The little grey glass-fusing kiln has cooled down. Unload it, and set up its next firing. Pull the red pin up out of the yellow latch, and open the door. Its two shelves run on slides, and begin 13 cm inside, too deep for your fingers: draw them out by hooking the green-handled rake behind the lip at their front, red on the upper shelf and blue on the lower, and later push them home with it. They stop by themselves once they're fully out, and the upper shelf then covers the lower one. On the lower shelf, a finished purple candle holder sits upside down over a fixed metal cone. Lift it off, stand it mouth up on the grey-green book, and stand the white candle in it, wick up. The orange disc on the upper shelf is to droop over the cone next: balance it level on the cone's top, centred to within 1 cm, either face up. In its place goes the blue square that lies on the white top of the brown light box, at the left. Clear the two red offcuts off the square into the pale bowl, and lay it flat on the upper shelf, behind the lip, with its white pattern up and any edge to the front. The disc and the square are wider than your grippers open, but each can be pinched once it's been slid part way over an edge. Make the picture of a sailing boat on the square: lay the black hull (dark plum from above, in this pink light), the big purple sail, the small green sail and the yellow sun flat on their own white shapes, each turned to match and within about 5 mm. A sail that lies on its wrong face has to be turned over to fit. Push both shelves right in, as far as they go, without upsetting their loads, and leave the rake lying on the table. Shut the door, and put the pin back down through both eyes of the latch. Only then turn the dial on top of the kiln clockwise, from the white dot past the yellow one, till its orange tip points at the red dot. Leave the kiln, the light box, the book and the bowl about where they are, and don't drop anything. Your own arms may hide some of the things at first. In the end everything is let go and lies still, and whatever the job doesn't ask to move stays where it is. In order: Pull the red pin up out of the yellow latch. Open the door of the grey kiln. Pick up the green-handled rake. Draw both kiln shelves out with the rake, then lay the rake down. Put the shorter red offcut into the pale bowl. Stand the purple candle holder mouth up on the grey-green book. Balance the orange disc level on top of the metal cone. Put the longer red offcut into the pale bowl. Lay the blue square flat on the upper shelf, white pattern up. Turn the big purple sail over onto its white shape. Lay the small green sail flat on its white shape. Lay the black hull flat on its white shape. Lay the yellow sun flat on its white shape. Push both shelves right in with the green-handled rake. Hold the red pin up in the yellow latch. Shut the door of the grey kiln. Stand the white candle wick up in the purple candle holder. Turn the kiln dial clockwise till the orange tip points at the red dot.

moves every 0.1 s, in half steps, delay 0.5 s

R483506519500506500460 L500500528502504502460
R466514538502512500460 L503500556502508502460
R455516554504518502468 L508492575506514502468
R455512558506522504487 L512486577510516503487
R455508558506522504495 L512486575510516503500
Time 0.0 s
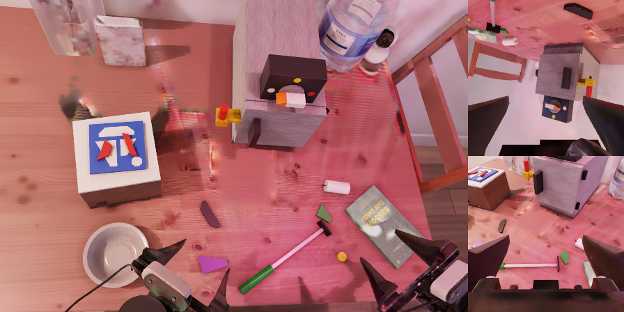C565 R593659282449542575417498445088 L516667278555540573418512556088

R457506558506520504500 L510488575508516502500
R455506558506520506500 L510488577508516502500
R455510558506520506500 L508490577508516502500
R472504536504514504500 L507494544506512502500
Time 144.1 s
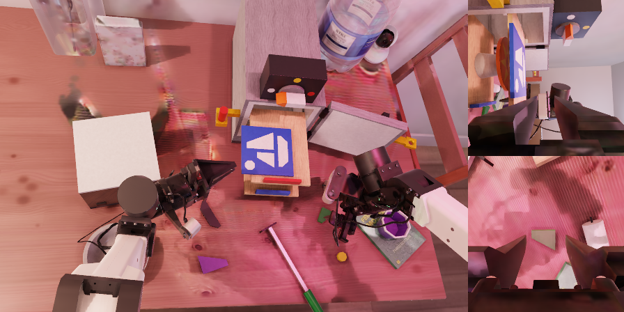C565 R590703310478597511459501409047 L529665318590498544500400495020

L500508496
L500508496
L500506498
L502504498
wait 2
L500502502492494498480
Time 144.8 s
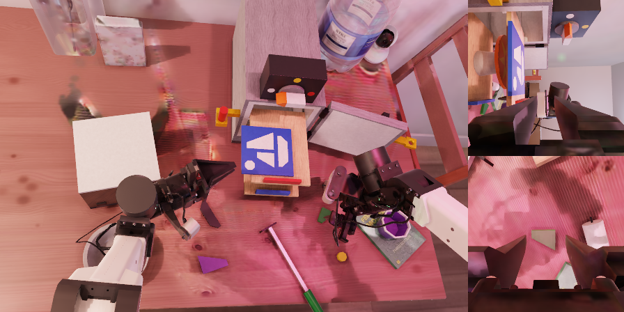C565 R590703310478597511459501409047 L528665318590499544500400496020

L500504504488490495480
L499502510481482489492
L501500514475478487500
L501498514471474484500
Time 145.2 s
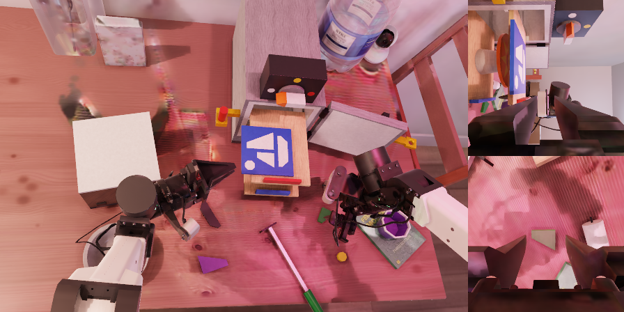C565 R590703310478597511459501409047 L529665318590499544500400497020

L501498516469472482500
L501502516469470482500
L499502516469470482500
L499502516469470482500
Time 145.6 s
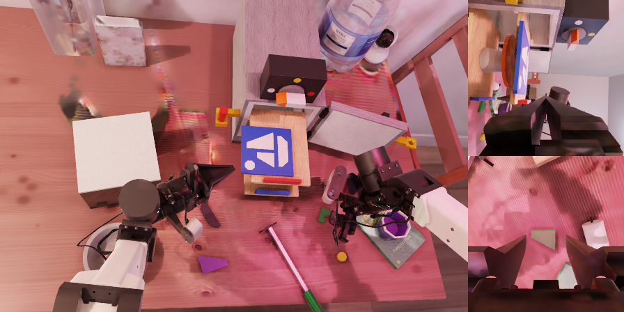C565 R590703310478597511459501409047 L529667318587500550496400507000

L499502516467470482500
L499504514467470482500
L497504514469470482500
L497504514469472482500
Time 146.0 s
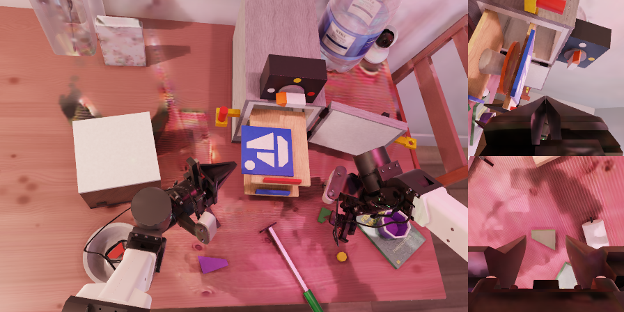C565 R590703310478597511459501409047 L529667321577502563483404524000

L497500514469472482500
L499498514469470482500
L499500514469470482500
L499502514469470482500
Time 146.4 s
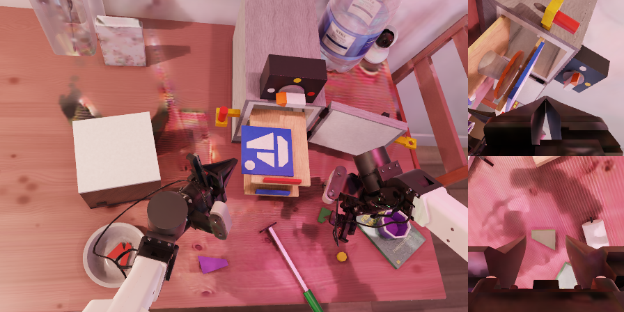C565 R590703310478597511459501409047 L530668323565509575468413538000

L497502514469472482500
L499498512471472482500
L499498512471470482500
L499500512471470482500
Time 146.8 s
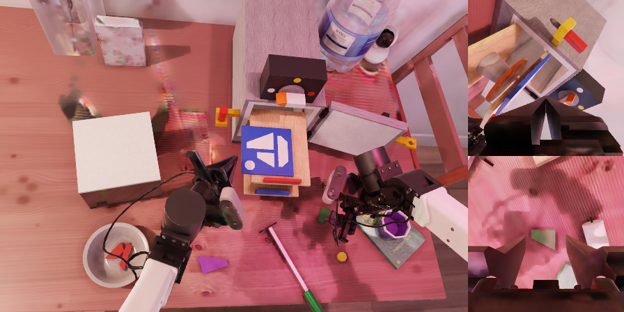C565 R590703310478597511459501409047 L530669325553520583452426548000

L497500512469470482500
L499502510469472484500
L501504510469472484500
L501506510469472482500
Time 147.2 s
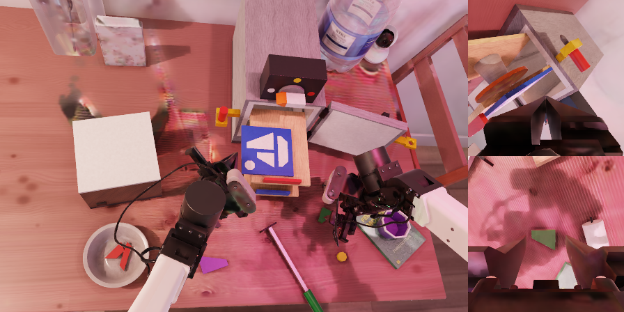C565 R590703310478597511459501409047 L530670327540532586437442551000

L499504510469472482500
L500504508471470484500
L502504508471470484500
L502504508469472484500
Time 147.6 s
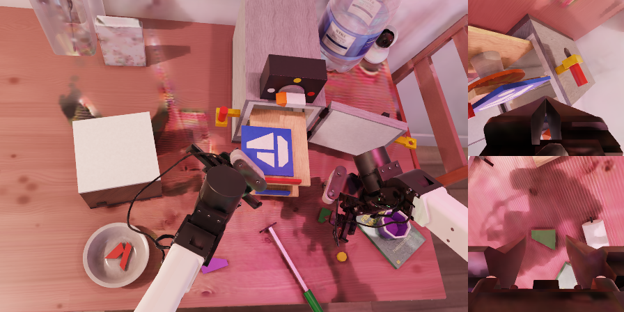C565 R590703310478597511459501409047 L530670329529545584422460548000

L500504508469472482500
L500504506471474484500
L500504504475476487500
L500502504481480489500
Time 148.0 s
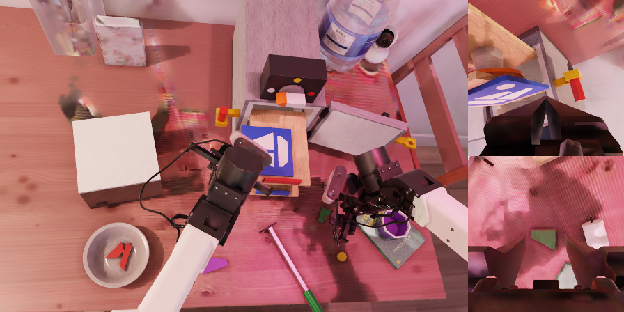C565 R590703310478597511459501409047 L530671331520559578411478540000

L500502504486486491500
L500500504492492496500
L502498502
L502494504
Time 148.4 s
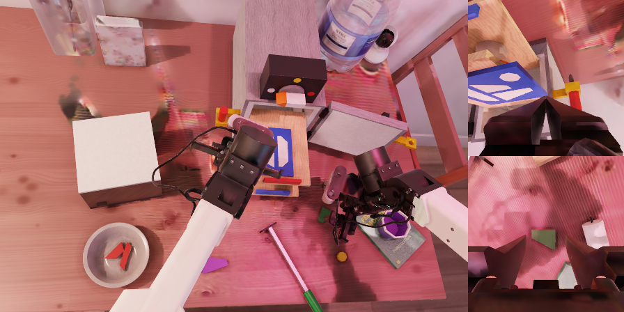C565 R590703310478597511459501409047 L531672333515571568404493527000

L502494506
L502494506
L502494506
L502494506
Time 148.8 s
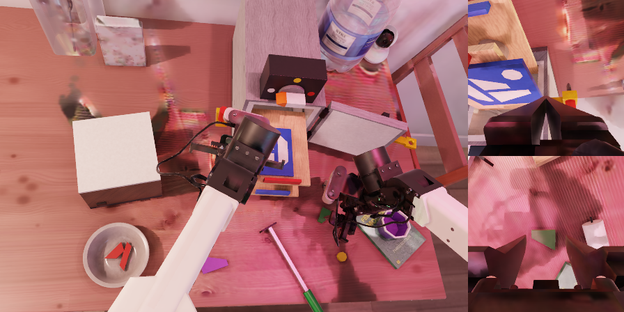C565 R590703310478597511459501409047 L531673333512577563402500519000

L502494504
L502494504
L502496506
L502496504
L502494504
L502494504
L502500506
L502504506
L502506506
L502508506
L502508506
L502508506
L504508506
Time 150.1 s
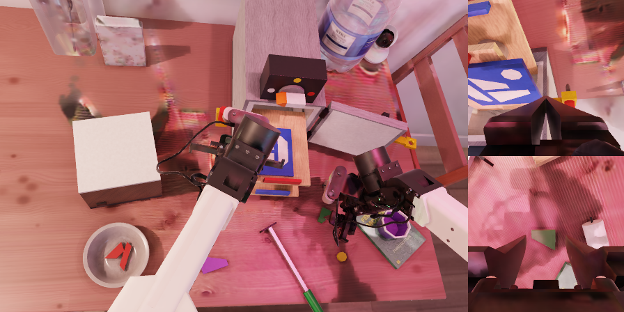C565 R590703310478597511459501409047 L530673333512577562402500518000

L504508506
L514502507
L524498507
L532494506
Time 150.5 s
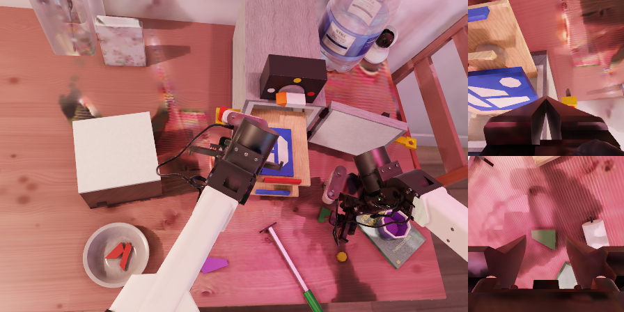C565 R590703310478597511459501409047 L530675333512577562402500518000

L530492506
L530494504
L530496504
L526496503
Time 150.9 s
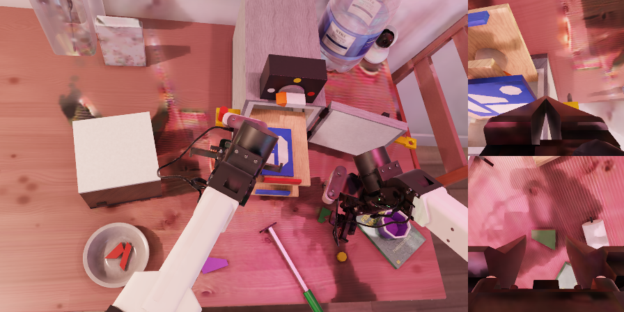C565 R590703310478597511459501409047 L532677333512578562402500519000

L524494503
L516494503
L510496505
L490474501
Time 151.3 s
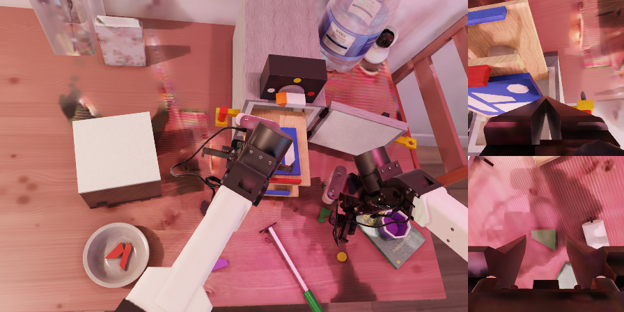C565 R590703310478597511459501409047 L537677333512577562402501519000

L478450497
L474432493
L472428492
L484456493
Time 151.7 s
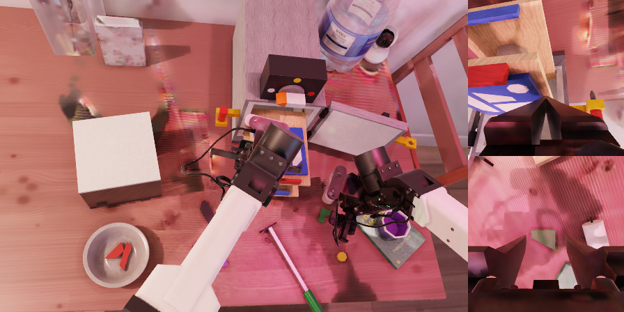C565 R590703310478597511459501409047 L540677333512577562402501519000

L496482498
L502496500
L502494502
L502494504
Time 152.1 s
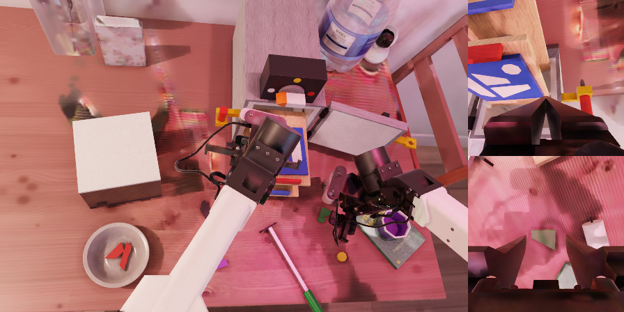C565 R590703310478597511459501409047 L536669332512577563402501518000

L504494504
L504494504
L502494504
L502494504
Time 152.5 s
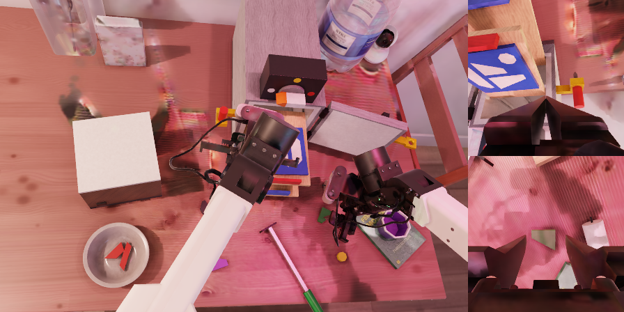C565 R590703310478597511459501409047 L535666331512577563402500518000

L504494504
L502494504
L502494504
L502494504
L500500494502512502540
L495506486502520504540
L492512471500532504537
L488514465500540504518
L488516461500544504506
L490518459500546506500
L490520457500548506500
L488522457500550506500
L488526457500550504500
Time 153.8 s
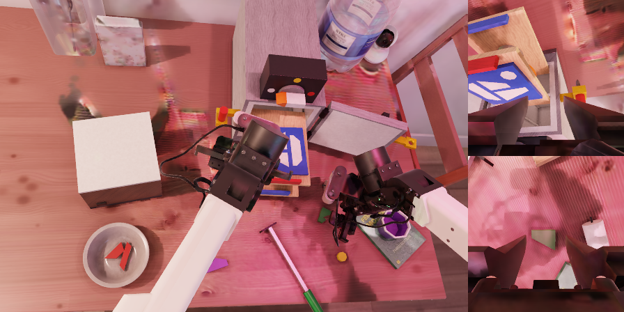C565 R590703310478597511459501409047 L533669326518579559405499531044

L489530455500548504500
L489534455500550504500
L489538455500550504500
L489544453500550504500
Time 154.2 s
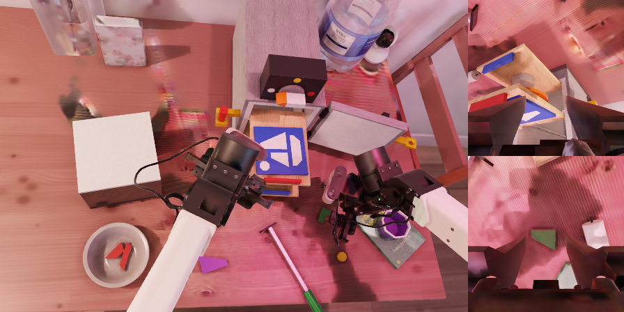C565 R590703310478597511459501409047 L530674317530582549417498555048

L489550451500550506500
L489552451498548504500
L491550455498546504500
L494534468500534502500
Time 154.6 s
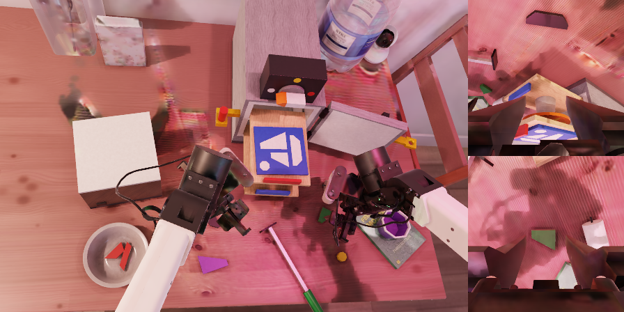C565 R590703310478597511459501409047 L526681309540584536436498577048

L495526476500528500500
L497524478500526500500
L497526476498524500500
L497520478498520500500
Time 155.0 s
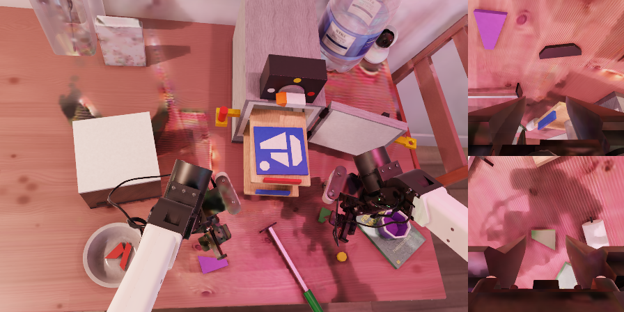C565 R590703310478597511459501409047 L523691300545587522460498591048

L499514484498516498500
L501512486498514498500
L501512486498512498500
L501510486500512498500
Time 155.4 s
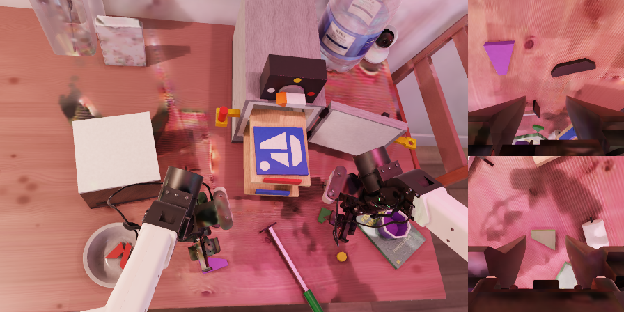C565 R590703310478597511459501409047 L522697296546588514474498596048

L501510486500512498500
L501510488498512498500
L502504492498508498500
L504500494
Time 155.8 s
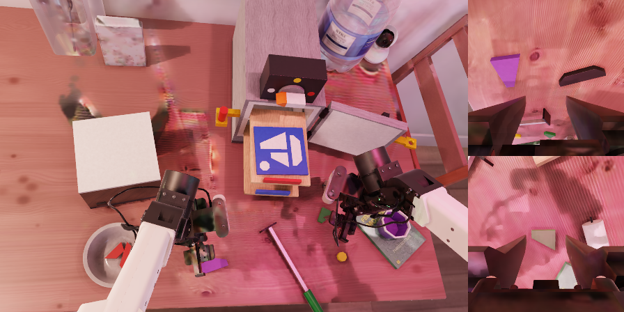C565 R590703310478597511459501409047 L521701293546588509483499599048

L504496496
L504496496
L504496496
L504496496
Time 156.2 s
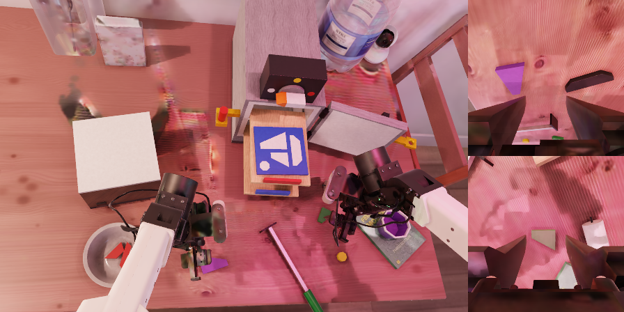C565 R590703310478597511459501409047 L520703291546589506489499599048

L504496496
L504496496
L502498498
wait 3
L505508482
L508516466
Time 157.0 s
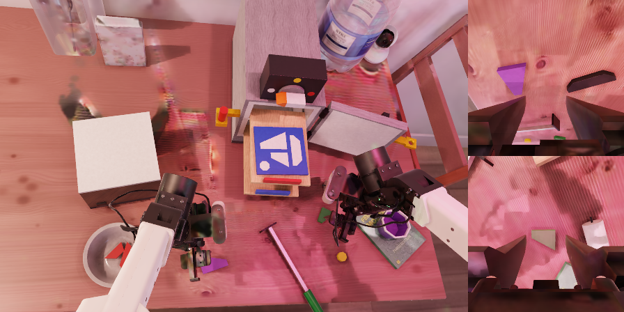C565 R590703310478597511459501409047 L520703291547588505490500600048

L512520457
L512520459
L512522471
L509526480
L506528492
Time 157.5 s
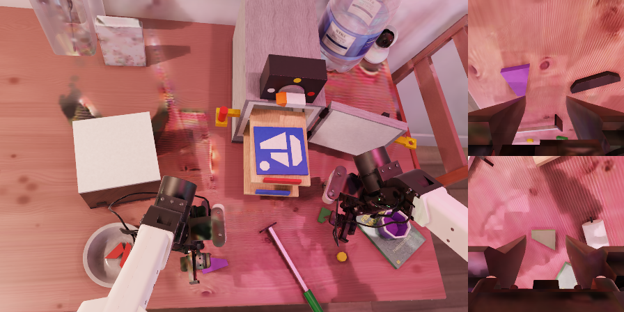C565 R590703310478597511459501409047 L520704288547588504491500600048

L504526502
L502518506
L500508506
L498502504502498502495
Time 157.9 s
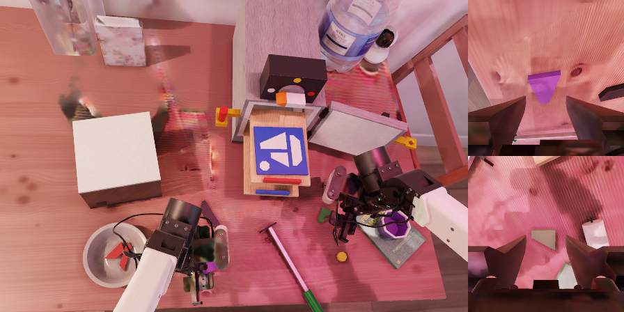C565 R590703310478597511459501409047 L523708280548588503491501600048

L498502504502498502495
L498502504502498502495
L498502504502498502495
L498502504500498502495
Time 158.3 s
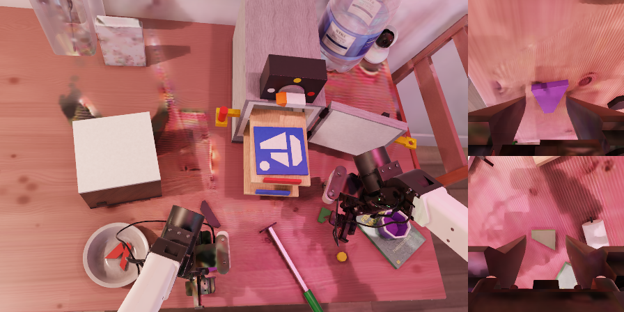C565 R590703310478597511459501409047 L524712279548588504491501600048

L498502504500498502495
L498502504502498502495
L498500504502498502495
L498500502502498502495
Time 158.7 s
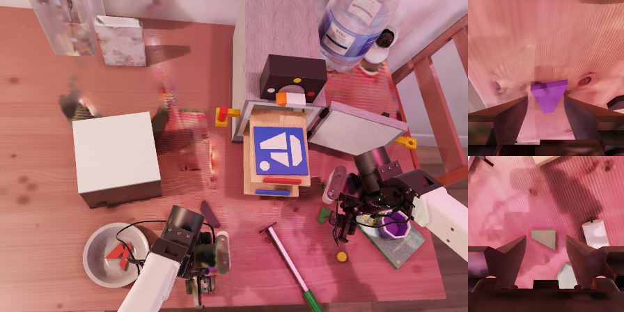C565 R590703310478597511459501409047 L524712279548588504491500600042

L496500502500498502495
L498502502500498502495
L498502504500498502495
L498502504502498502495
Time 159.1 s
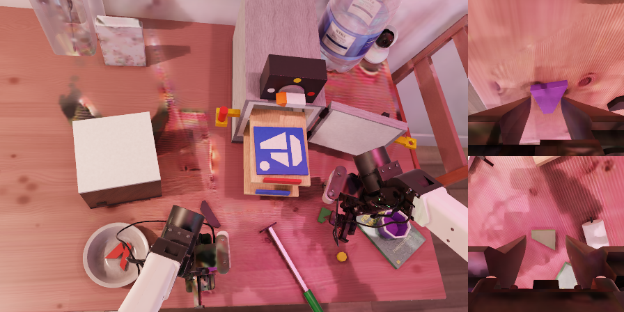C565 R590703310478597511459501409047 L524712279548588504491500600034

L498502504502498502508
L496478502
L496456502
L498448504
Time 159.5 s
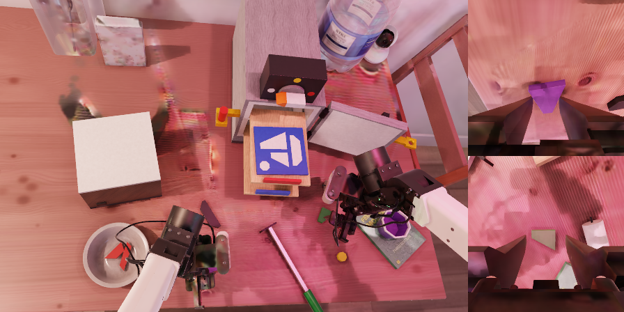C565 R590703310478597511459501409047 L524712279548588504491500600031

L498454502
L496474498
L496490500
hold
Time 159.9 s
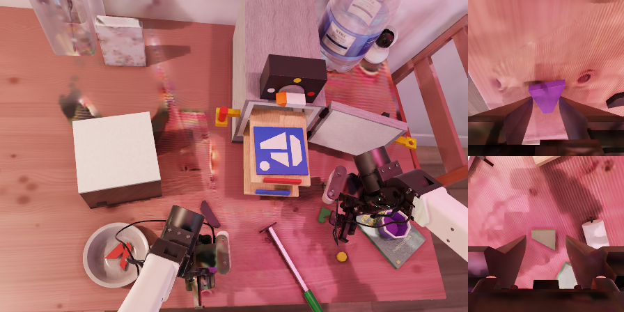C565 R590703310478597511459501409047 L524709279548587505491500600030

hold
L498500504
L498500504
hold
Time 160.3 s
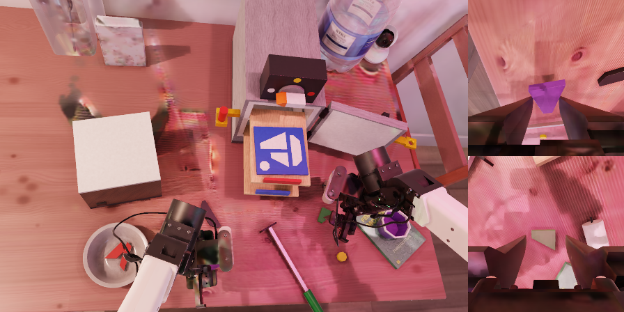C565 R590703310478597511459501409047 L524702279548587505491500600030

hold
R496498498498504506527 L506490508500498492500
R494494496493508512527 L515480513501498484500
R486486491487516519516 L527464518502498468500
R483482487483520525500 L535454522504498458500
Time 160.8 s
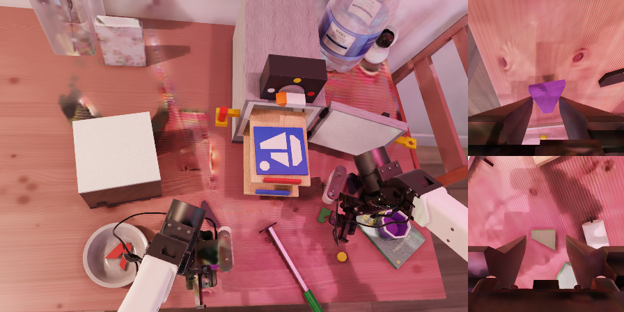C565 R590703310478597511459501409047 L524702279548588505491500600030

R479478485478524529500 L541448524505498454500
R479476485478526531500 L541446524507498452500
R479476485478526533500 L541444524505500452500
R479476485478526533500 L539444524505500452500
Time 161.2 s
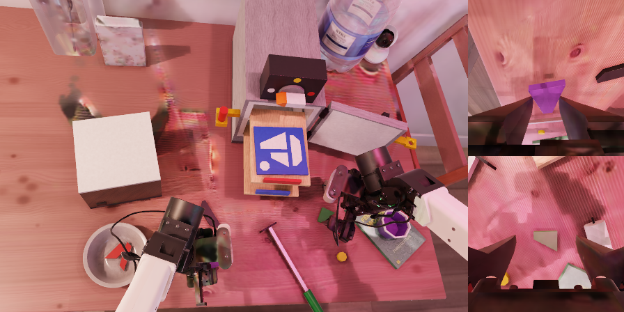C565 R590702309474596509456497410073 L525700281553585505490500599030

R479476487478526533500 L539446524505498452500
R477476489478524531500 L539444522505498452500
R477476489478524531500 L539444524505498452500
R477476489478526533500 L537442526505500452500
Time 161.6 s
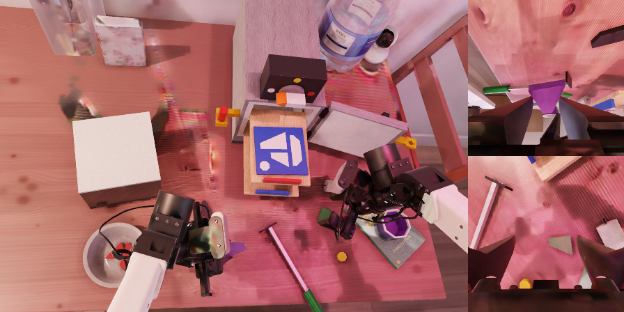C565 R586698307459591503446478419074 L531692285573568509488500599030

R476474491478526533500 L535442526505498452500
R478472493478526533500 L535440524507498452500
R478472493480524531500 L535440522507500454500
R478472493480524531500 L531440522506500456500
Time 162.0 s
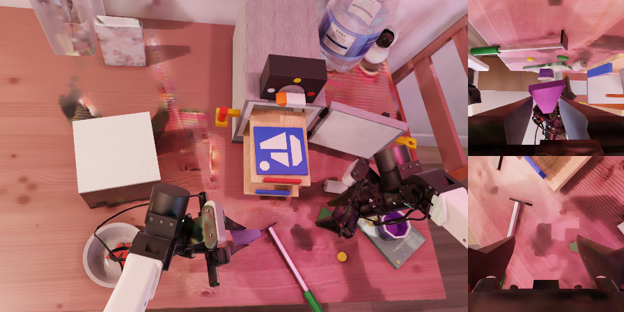C565 R582695304442582499441457432074 L538682290589544512486501599030

R478472493480524533500 L523450517506498466500
R478472493480526533500 L517460511505498474500
R478470495480526533500 L508476506503498484500
R478470497480526533500 L502488504500498492500
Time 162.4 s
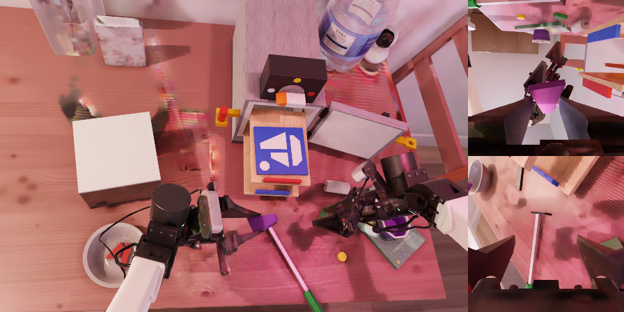C565 R578691301427569499441437449074 L544674295598516515485503599030

R478470497480524533500 L500494504
R478468497480524531500 L500498504
R478466497480524531500 L500498504
R478466497480524533500 L500498504
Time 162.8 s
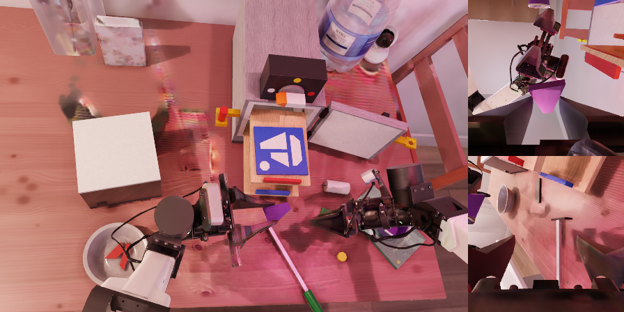C565 R574687298416554503448421467074 L548666297599496514486503599030

R478466497482524533500 L500498504
R480464497482526533500 L500500504
R482464499482528533500 L500500504
R482464501482528533500
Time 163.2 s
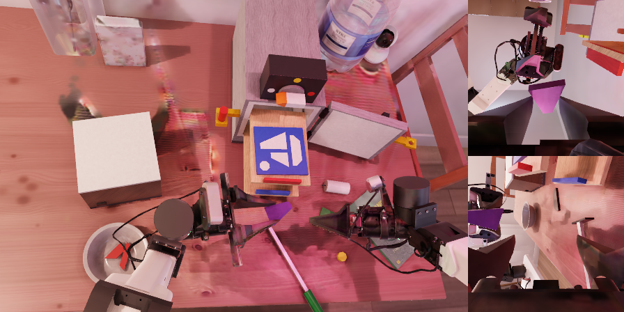C565 R571683296408538511461409486074 L548665297599494514486504599030

R482464501482528533500
R484464501482528533500
R486464499482528533500
R486464499482528533500
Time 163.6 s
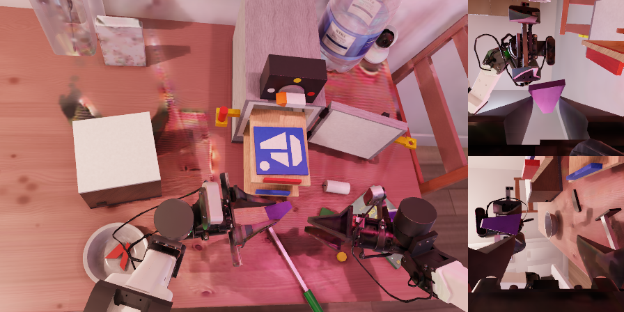C565 R567679293405522521478403504074 L548665297599494514486504599030

R488466499482526533500
R492470500484524529500
R496474500489520523500
R496478502491518520500
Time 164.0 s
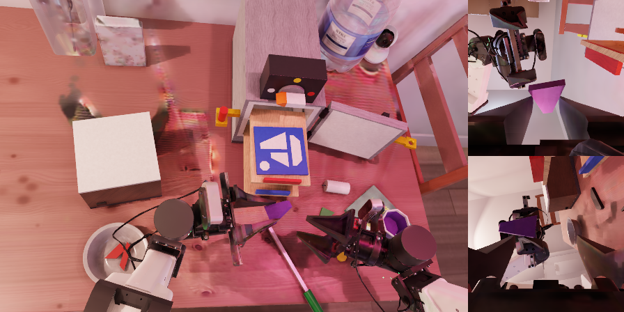C565 R562675292406508534498402519074 L548665298599494515485504599030

R496480502491516520500
R498482500489516519500
R498482500491514518500
R500484500493514516500
